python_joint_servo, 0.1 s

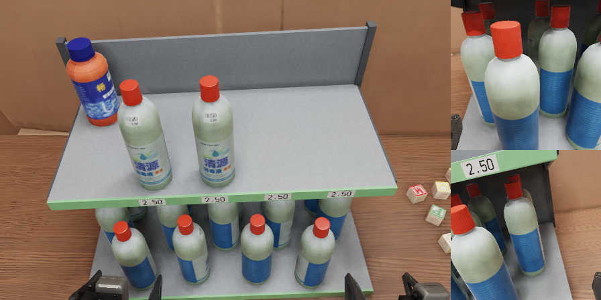R joints 21 17 0 9 11 15, 253 -195 191, 99 14 -7, 12 -97 -22, 97. L joints -19 17 1 6 -16 -2, 256 210 175, 99 -5 -16, -6 -100 -2, 98. Camera -9 8 793, 67 6 -74, 4 -100 -5
right.servo_j([0.365, 0.296, 0.003, 0.162, 0.197, 0.259])
right.gripper.move(0.097)
left.servo_j([-0.328, 0.296, 0.018, 0.106, -0.281, -0.030])
left.gripper.move(0.098)

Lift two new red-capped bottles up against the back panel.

right.servo_j([0.623, 0.764, 0.020, 0.479, 0.614, 0.292])
left.servo_j([-0.639, 0.778, 0.055, 0.421, -0.752, -0.207])
